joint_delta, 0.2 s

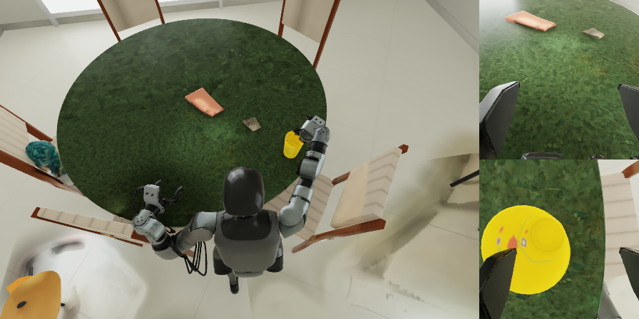R joints -100 -44 -3 76 90 69 -70, 397 -257 159, 34 -16 -93, -66 -74 -12, 81. L joints 8 44 98 -45 -35 86 -82, 153 290 220, 91 -32 -28, -31 -95 7, 82. Camera -175 7 1029, 48 3 -88, 1 -100 -2

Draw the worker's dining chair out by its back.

R477486497496517523487501
